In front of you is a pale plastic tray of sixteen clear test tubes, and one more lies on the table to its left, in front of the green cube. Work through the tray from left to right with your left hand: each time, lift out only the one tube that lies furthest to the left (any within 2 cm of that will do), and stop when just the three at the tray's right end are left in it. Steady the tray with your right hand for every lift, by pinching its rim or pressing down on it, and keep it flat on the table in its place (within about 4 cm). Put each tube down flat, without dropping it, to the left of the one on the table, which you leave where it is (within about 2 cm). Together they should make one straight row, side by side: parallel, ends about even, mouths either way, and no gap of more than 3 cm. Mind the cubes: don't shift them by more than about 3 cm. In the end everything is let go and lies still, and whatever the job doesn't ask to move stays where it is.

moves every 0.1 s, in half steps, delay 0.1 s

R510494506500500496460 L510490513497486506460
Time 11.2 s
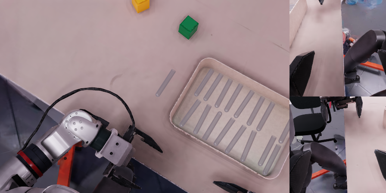C575 R531716253414524546549510587084e559697188 L506722270581536453448507415084e436696257

R522488511499500489460 L517480527495472512460
R530482517498500485461 L525472537494462517460
R533478518500500484481 L527468540493460516471
R533480518501500486492e536474515 L527470540494460517483
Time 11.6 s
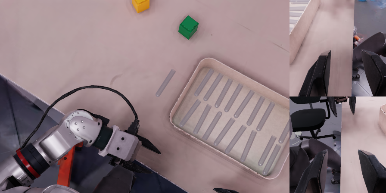C575 R535714255416530545549507587037e562695190 L509719275584541465462501408034e435695258

R533482518501500486500e536470515 L527470540494460517494
R531482519501500486500 L526472543494460517500
R531484519499502487500 L525476541492460518500
R534488520498502485500 L524482544492458518500
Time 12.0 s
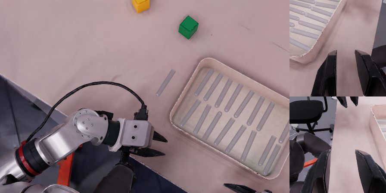C575 R540712257418537544548502588032e567691193 L513714282586548485485494401023e437694262

R537488521498502485500 L525486541490460519500
R538488520500502484500 L523492542490460519500
R539490517498502485500 L522498543490460519500
R540492519499502482500 L521504546489458522500e593524549
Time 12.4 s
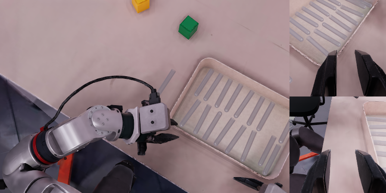C575 R544710260421544543547499588032e571688196 L519711290584555503511490401023e446698271

R541494521499502482500e523470517 L520506548490458524500e578502553
R540496519499502482500e523468517 L520510548488462523500
R538496518500502484500 L524508544486464519500
R535494522501502486500 L531506543486464517500
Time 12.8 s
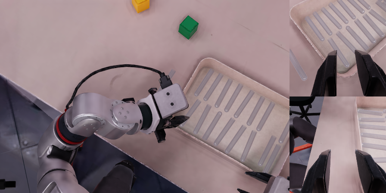C575 R550709263426552542546495588032e574685199 L523711300573564522537489408023e460699280

R538494520500502484500 L531504547489462517500e525458545
R530496513499502487500 L522502531492474511500e503460535
R529498511499502487500 L521500530494476510500
R527496512499502487500 L524498526492476507500
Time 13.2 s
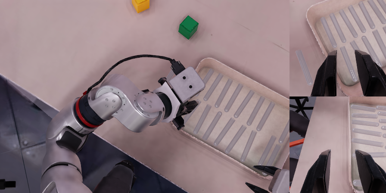C575 R554709266429557542546492589032e576683202 L527712307561572532555489417023e465694286

R531496515501504486500e513474511 L525492532495474507500
R524496510501504490500e510474506 L514496522496484505500
R519494510502502495500 L513494520497486504500
R514490513503502496500 L513492520499488503500
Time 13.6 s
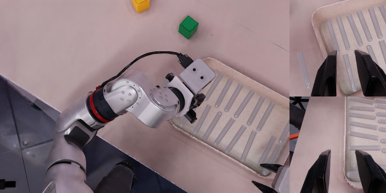C575 R557710267433562541545491589032e577680203 L530712310554576536565489425023e470692288

R518490513503502494500 L516488521499486503500
R518492508503502494500 L513488520499488503500
R521494509502502492500 L515486519500488500500
R519492510502502492500 L511484524501488502500e516482512
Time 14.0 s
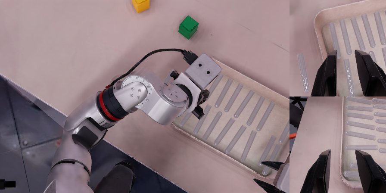C575 R558709268433562541545490589032e578680204 L532713313549579538571490430023e474692288

R517492511502502492500e507480505 L512486521503490501500e513482511
R514492508502504495500e506482503 L509488516503492501500
R511492508 L507490508
R508490510 L507486508
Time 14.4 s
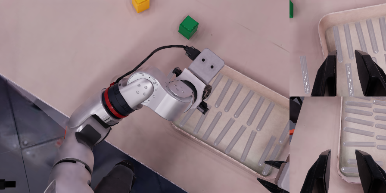C575 R560710268435565540544489589032e578678205 L533713314545580540574491434023e476690289

R508490507 L507484508
R509490509 L507484508
R509488509506502499500 L506484506
R509488509 L506484506
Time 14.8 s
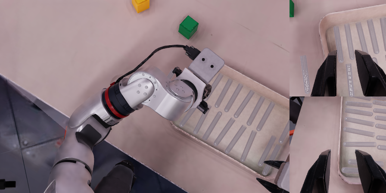C575 R560710268435565540544490589032e578678205 L533713315545580540575491435023e476690289

R508488507 L507484505
R508490507 L507484505
R508490507 L507484505
R508490507 L507484505
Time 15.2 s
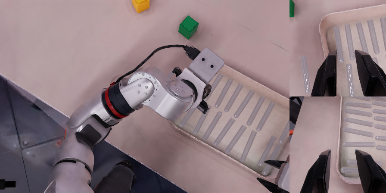C575 R560710268435565540544489589032e578678205 L532713315544580540575491435023e476690289

R508490507 L507484505
R508490507 L505488504
R508490507 L504492503
R508490507 L501496502
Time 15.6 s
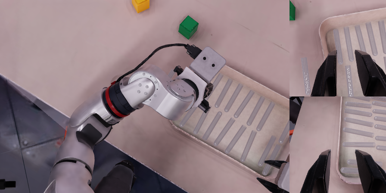C575 R560710268435565540544489589032e578678205 L533711315545579541575491434023e476690289

R508490507 L501496502
R505492504
R504494503
R502496503
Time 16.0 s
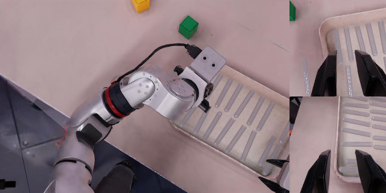C575 R560709269435564541545488589032e578678205 L533711315545579541575491434023e476690290

R503496501
R503496501
R503496501
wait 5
R496510500 L497502504498496497500
R488518500 L495504507495492491500
R484528500 L493508508496490489500
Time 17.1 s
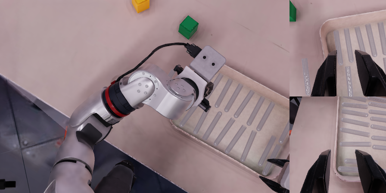C575 R561709269436564542545487588032e578678205 L533711316546579541575489435023e476690289

R482534496 L491510509496488489500
R487526498 L495506507498492492500
R491524496 L495508507496492493500
R492526498 L494512506496492493500
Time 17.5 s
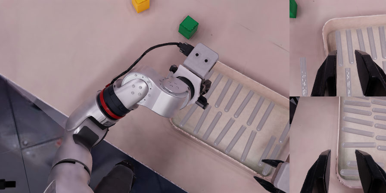C575 R559712269436564543545487588032e578680205 L533712317549577541578483440023e474692288

R494528497 L492514507496492493500e502524483
R496528497 L494514506499492494500e505524481
R498526497 L494514506497494495500
R498526497 L490516510498492497500
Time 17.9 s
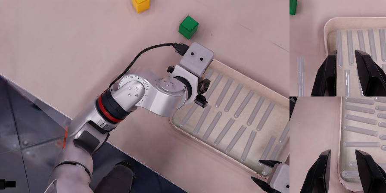C575 R558715269436564543545486588032e577681205 L532714318551575542580477444023e474695286

R498524497 L495514503498496497500
R496520497 L497512502
R496514497 L499508498e506510490
R495510496 L501506497e507508492
